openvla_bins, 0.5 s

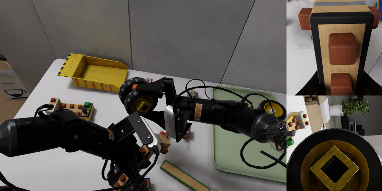R 3 18 562, -93 -13 35, -15 -73 -67, 90. L -1 154 531, 59 43 68, 42 56 -71, 31. Camera 693, 0 -62 -78

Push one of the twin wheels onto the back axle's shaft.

135 155 132 130 133 120 124 128 128 128 128 128 128 0
